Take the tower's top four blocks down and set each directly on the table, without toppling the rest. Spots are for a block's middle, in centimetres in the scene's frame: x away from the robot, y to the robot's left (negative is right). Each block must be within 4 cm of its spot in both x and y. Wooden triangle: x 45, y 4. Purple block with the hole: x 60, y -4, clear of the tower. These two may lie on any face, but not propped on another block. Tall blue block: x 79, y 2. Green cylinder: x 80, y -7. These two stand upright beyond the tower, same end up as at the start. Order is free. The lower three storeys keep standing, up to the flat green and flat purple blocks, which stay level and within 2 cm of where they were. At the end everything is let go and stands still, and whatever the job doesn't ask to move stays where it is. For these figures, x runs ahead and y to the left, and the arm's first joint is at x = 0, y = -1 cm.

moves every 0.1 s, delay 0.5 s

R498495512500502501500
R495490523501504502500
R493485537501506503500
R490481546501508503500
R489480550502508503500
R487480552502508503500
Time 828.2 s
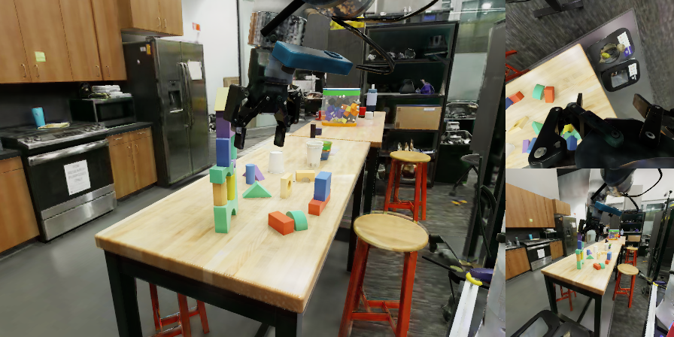C517 R502535384485599502421490439087e622464336

R487480552502509502500
R487480551502509502500
R487479551502510502500
R488478551502511501500
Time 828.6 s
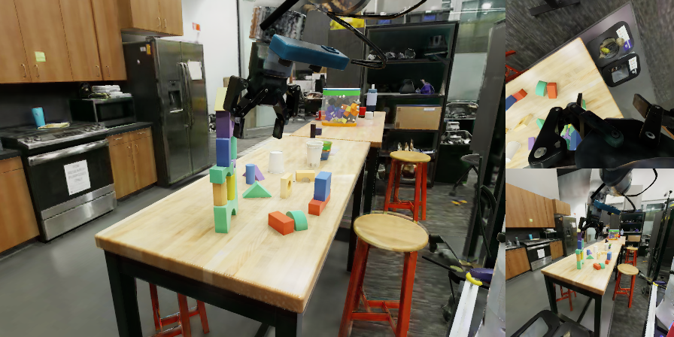C517 R501531392483598503418487444087e620464337

R488477550502512501500
R489476550502513500500
R491475549501514499500
R492475548501515499500
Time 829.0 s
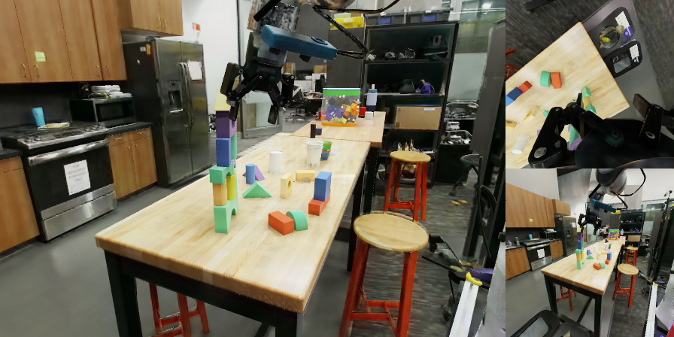C517 R498525407479598506414485451087e614463341

R493470553500518498500
R493465559499522497500
R493461563498525496500
R492459566497526496500
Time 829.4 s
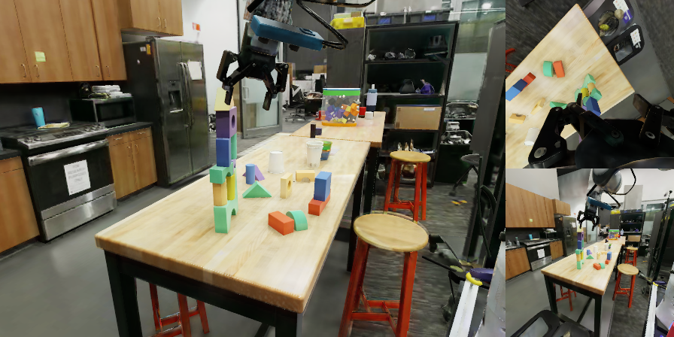C517 R495519421477597510410483461087e609462347

R492462563497525496500
R491465559497524496500
R492476541498517497500
R493486526499510498500
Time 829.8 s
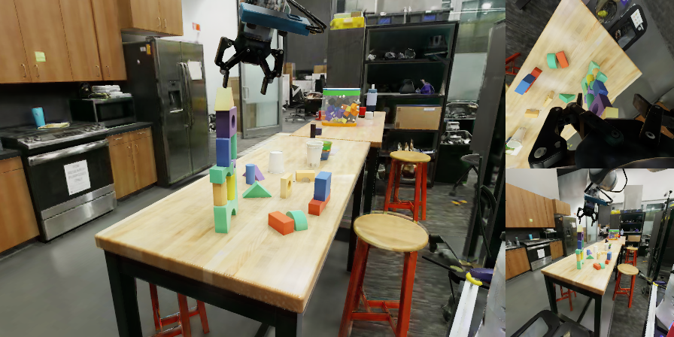C517 R494511433479597514405483475087e603463353

R496493513499506498500
R500495506499504498500
R502495503500503498500
R503496502500503498500
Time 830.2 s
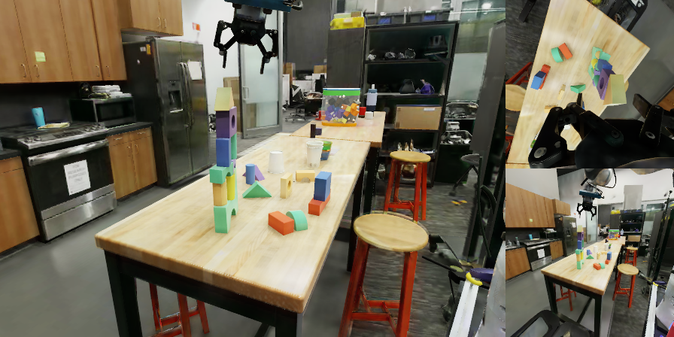C517 R492500451485598516401485500087e592465365

R502497501
hold
hold
hold
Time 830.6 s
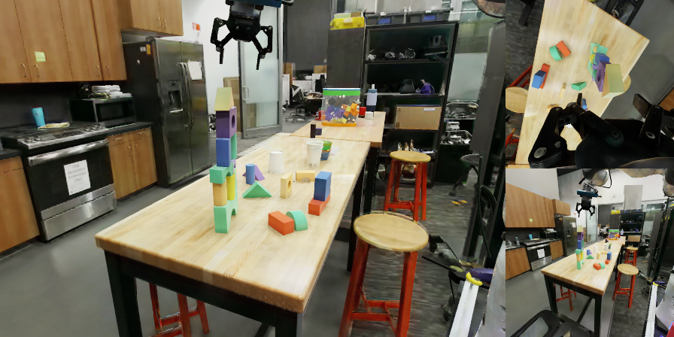C517 R490499454486598516401485503087e588467370

hold
hold
hold
hold
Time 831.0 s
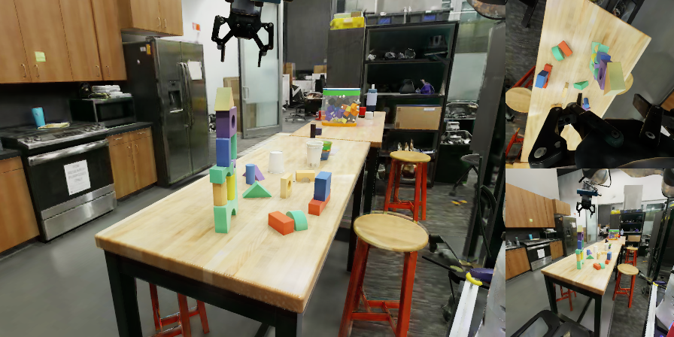C517 R491498454487598516401486505087e588468370

R491506505499500498500
R481512510497500496500
R471521515495500495492
R465528519494500494492
R470524518495500496494
R477525515496500496493
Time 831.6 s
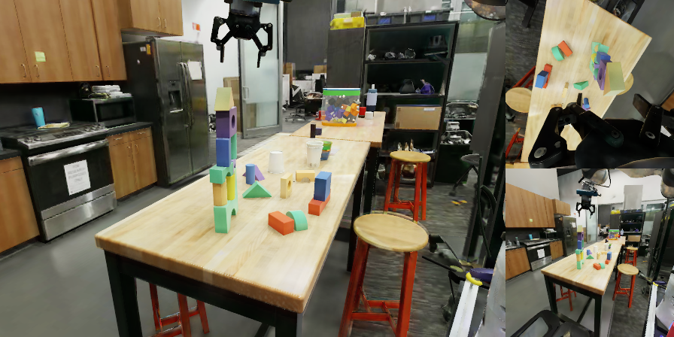C517 R491498454488598516401487505087e586468372

R485523510497501497493
R491521505497500497495
R494515502
R496513501498500499494
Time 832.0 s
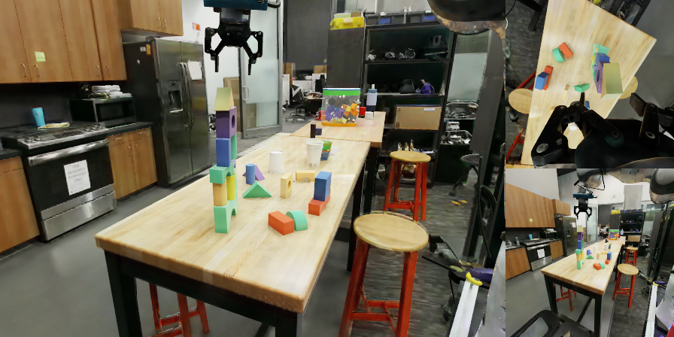C517 R484505457494599511400494506079e578474378

R498511500499500499494
R499510500
R499510499499500499500
R500511499
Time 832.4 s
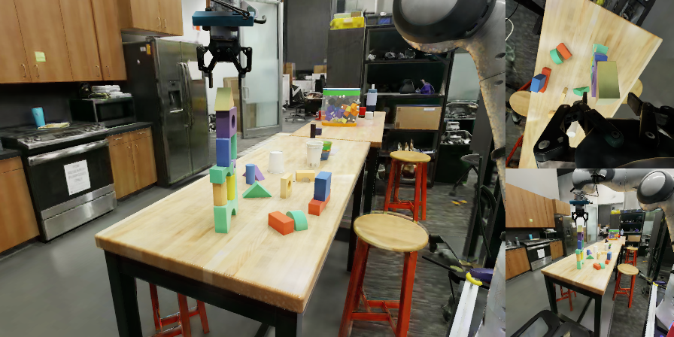C517 R481512460498600508400497506071e572479384

R500512499499500499500
R500512499
R501510498
R501508498
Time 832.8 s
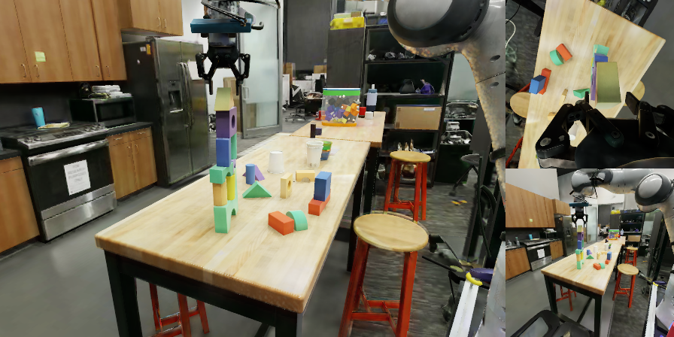C517 R480515460499600507400499507065e571480385

R501505498
R501504499
R501503499
R500503499
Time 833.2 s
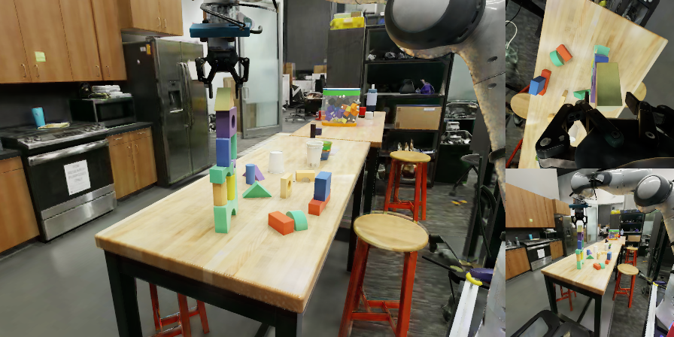C517 R480518460500600506400500507065e571481385

R500502499
hold
R502499498
R502498498
R502498499
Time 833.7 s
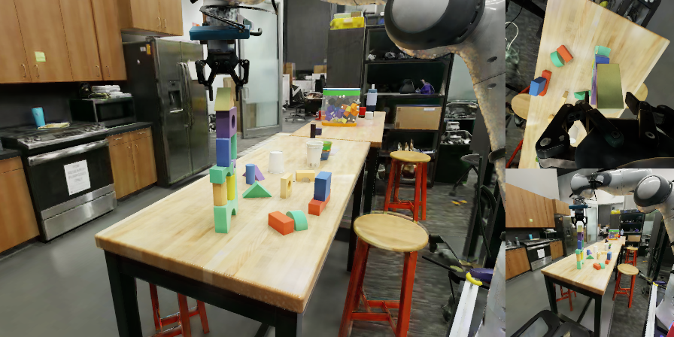C517 R480519460501600505400500507065e570481385

hold
hold
R500501502
R500501502
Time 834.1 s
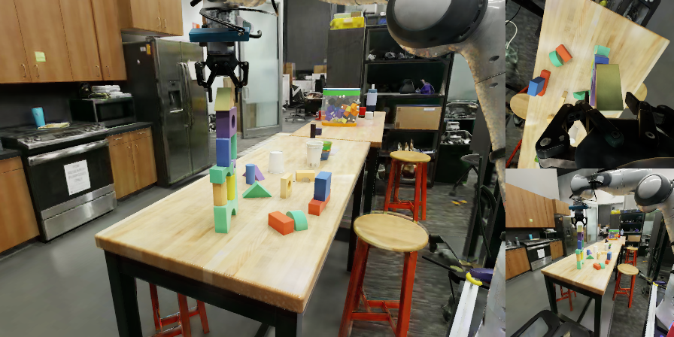C517 R480520460500600506400500506065e571480385

hold
hold
hold
hold
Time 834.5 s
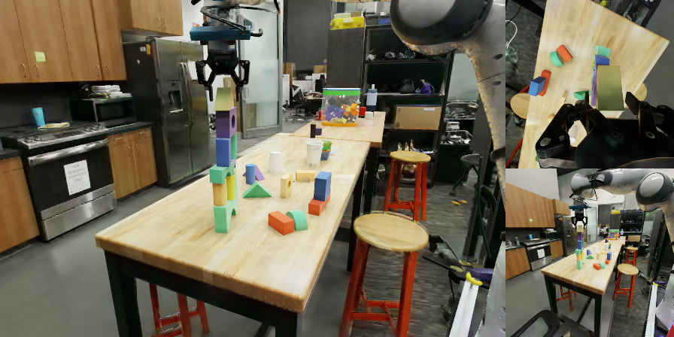C517 R480519460500600506400500507065e572479384

hold
R498500500499500500460
R498500500499500500460
R498500500499500500460
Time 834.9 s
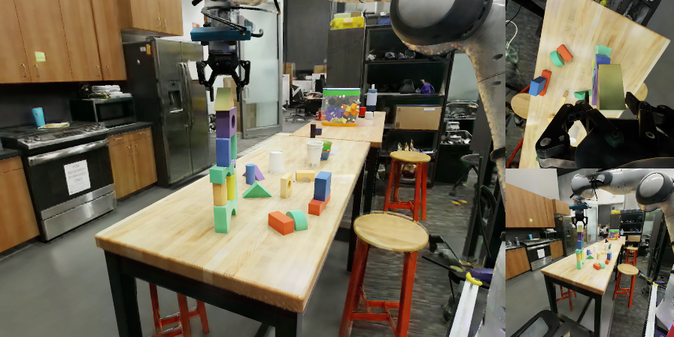C517 R481519460500600506400500507065e572479384

R498500500499500500460
R498500500499500500460
R498500500499500500462
R499496499499500500463
R501492499499500499463
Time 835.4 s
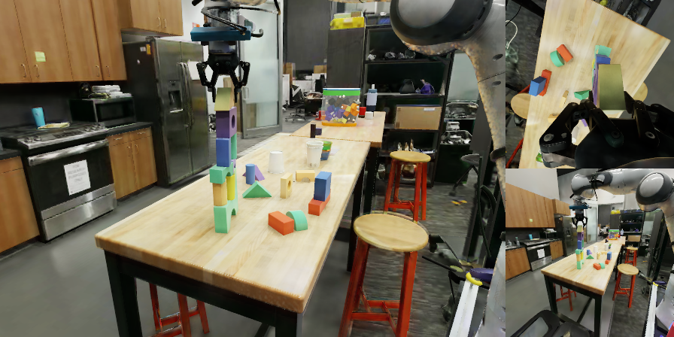C517 R481520460500600506400500507044e572479384

R504483493499499499490
R507474489
R514478477501496500490
R521484467501494501490
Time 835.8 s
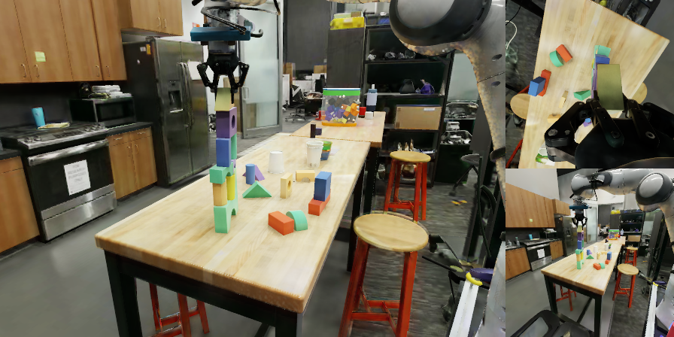C517 R480519460500600506400499507037e572480385

R526492463501494501490
R532499458502492501490
R536506455503491501490
R540511452503490501490
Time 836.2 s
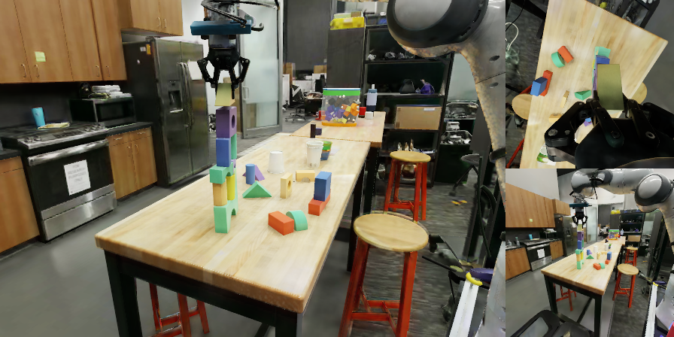C517 R481515459500600505400499507037e572479383

R536512462503492500490
R536520464503490500490
R534528465502488500490
R533535464502486501490
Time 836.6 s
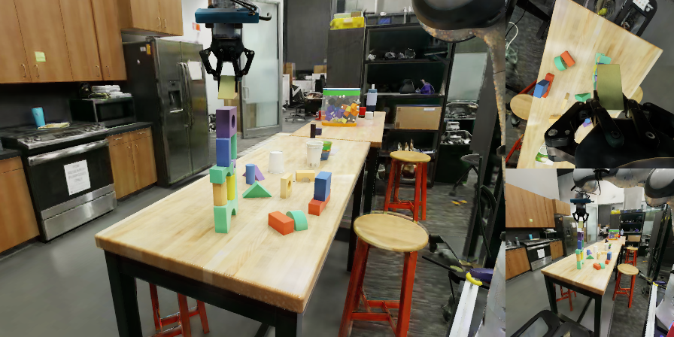C517 R485512450498600505400497502037e579473376

R528529471502489501490
R527532473502488501490
R526536475502486500490
R526543475502484500490
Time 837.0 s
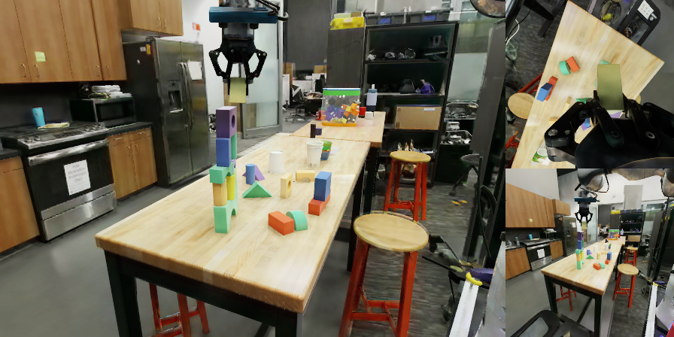C517 R491514441497600506400497495037e588467368

R522535480502487500490
R521537480502487500490
R520538480502485501490
R520543479502483501490
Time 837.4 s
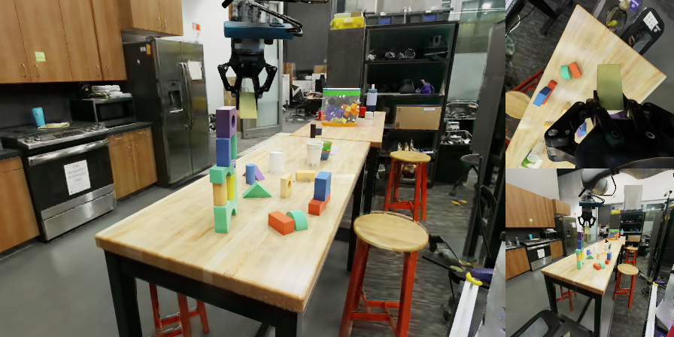C517 R496522434496600505401497485037e595464360

R517534482502486501490
R518535481502486500490
R518536480502485500490
R519541478502484500490
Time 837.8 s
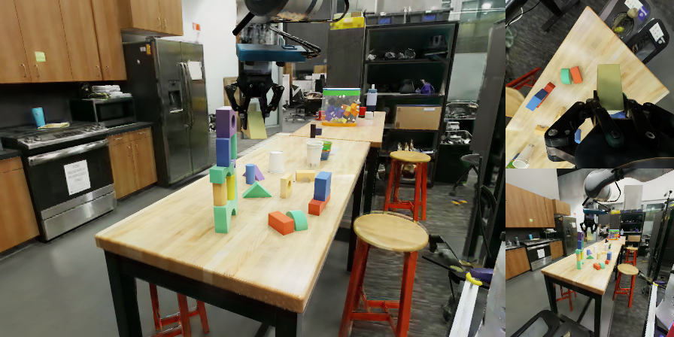C517 R500534429497600504404498472037e600463356

R517533482502487501490
R518534482502486501490
R518535481502485501490
R519540479502483501490
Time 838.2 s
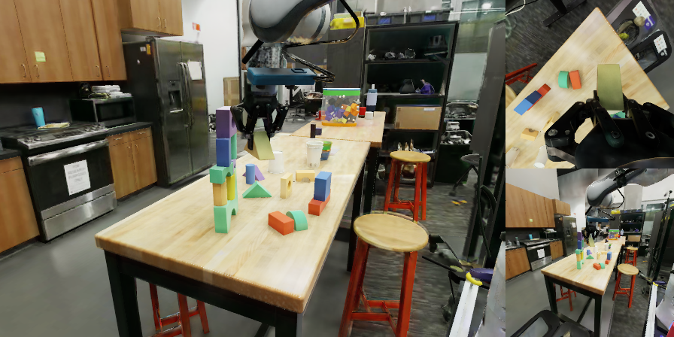C517 R503545425497600503408498461037e602463354

R517532482502486501490
R517534483502486501490
R517535483502486501490
R517540482502485501490
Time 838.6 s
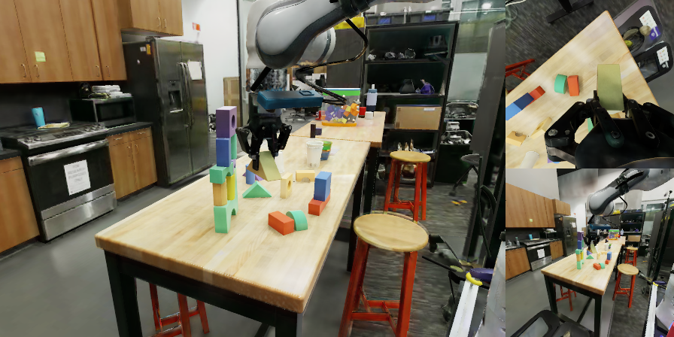C517 R506556421497600502413499450037e603462353

R515532485502488501490
R513535487502489501490
R511538489502490501490
R510544489502490501490
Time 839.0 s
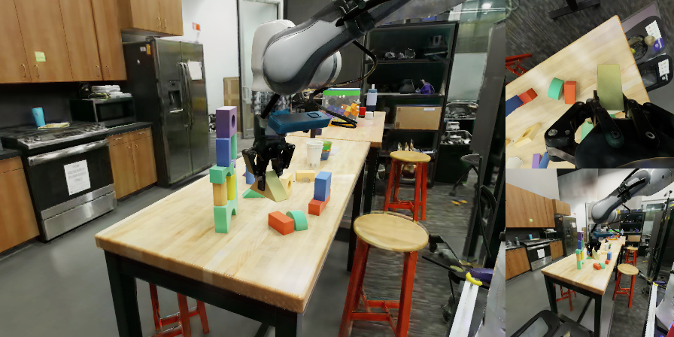C517 R509566417498600501419499442037e603462352

R509548491502492501490
R507547493502493500490
R506541495502494500490
R505533497502494500490
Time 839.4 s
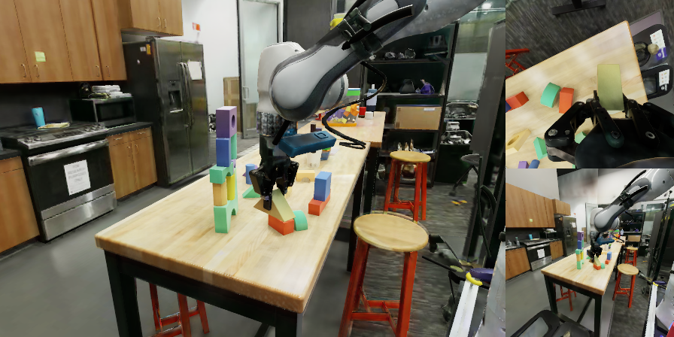C517 R512577414497600502425499434037e603462353

R504526498503494500490
R504521499503494500490
R505518499504494500490
R505515499504494500490
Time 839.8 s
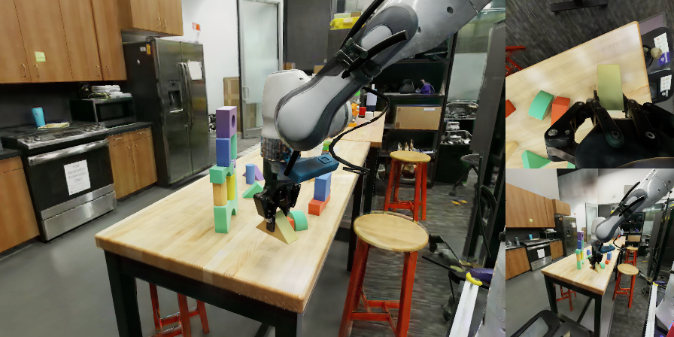C517 R513590412497600501427498432037e599463356

R506513499504495500490
R506512499503495500490
R506512499503495500490
R506512499503495499490
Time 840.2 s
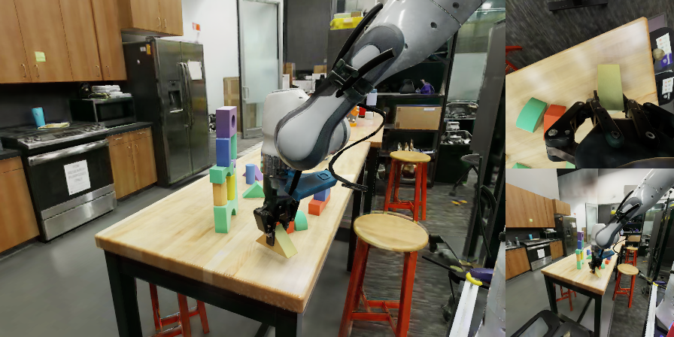C517 R513597411496600500427497431037e595464360

R506509499503495499490
R506506499503496500490
R506503500504496500490
R506501500504496500490
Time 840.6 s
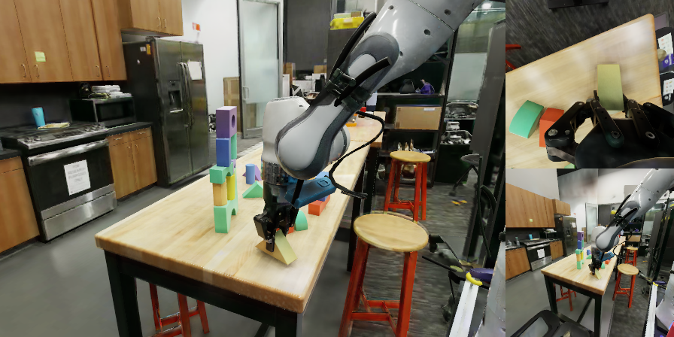C517 R513601411496600500428497431037e593464362

R506501500503496500490
R506502499503496500490
R506501499503497500490
R506501499502498499490
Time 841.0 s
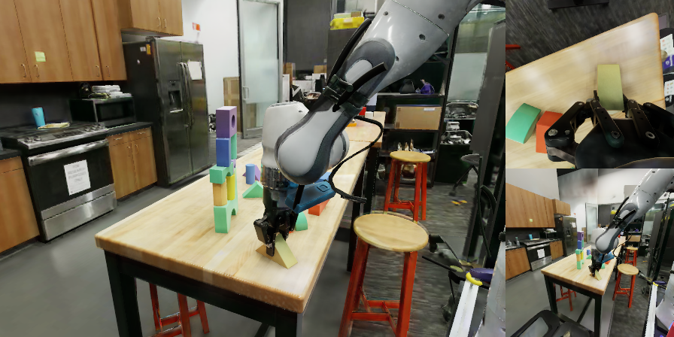C517 R512603411496600500428497431037e592465363

R505500498
R505500498
R504500498
R503500498
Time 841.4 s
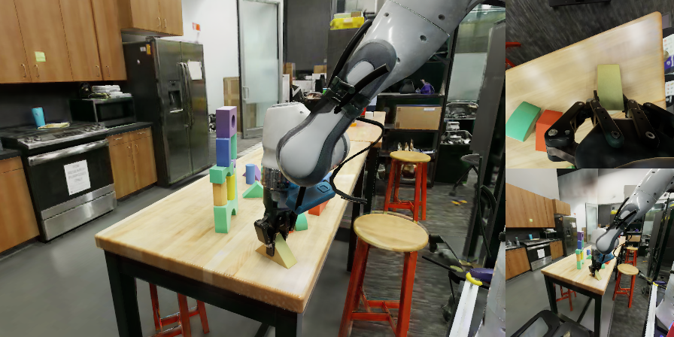C517 R513603412496600502430499429037e592465363

R502499499
hold
hold
hold
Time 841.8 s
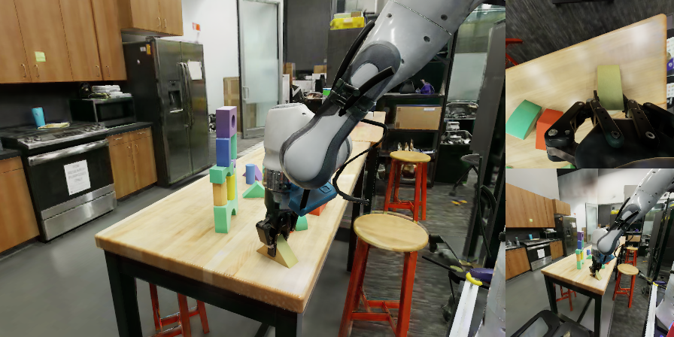C517 R514603411496600503431500428037e592465362

hold
R500499500500500500531
R500499499500500500531
R500499499500500500531
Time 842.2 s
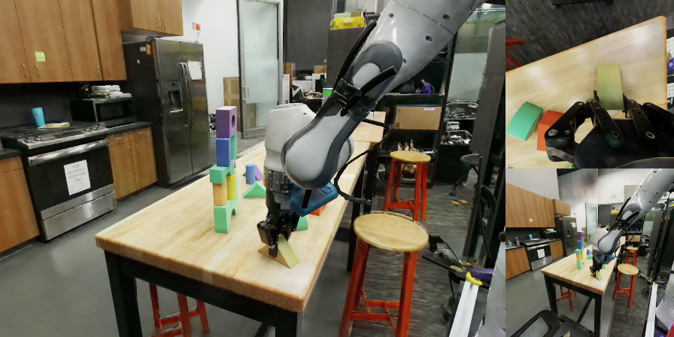C517 R514603411496600503430500428037e593465362

R498498500500500500524
R499487499500500501535
R501476498500500501526
R501455500501499501518
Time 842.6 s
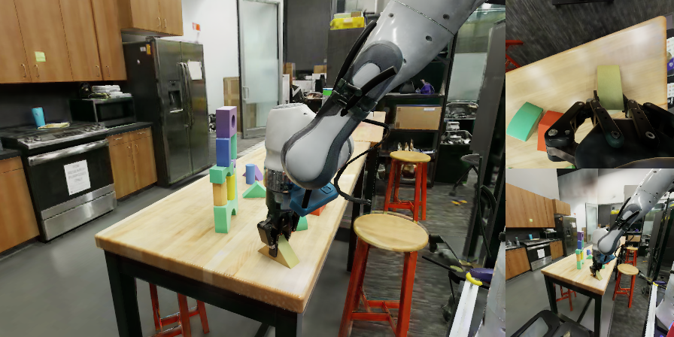C517 R515603411497600503430500428044e593465362

R499438501501498502509
R491428511502495504500
R483424519503491506500
R476426527503489507500
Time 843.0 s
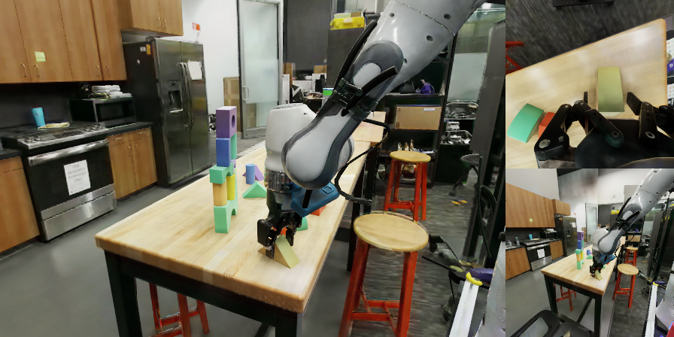C517 R515602411498600503430501428078e595464360

R473430532502487508500
R471433536502487508500
R469435538501486508500
R468436538501486508500
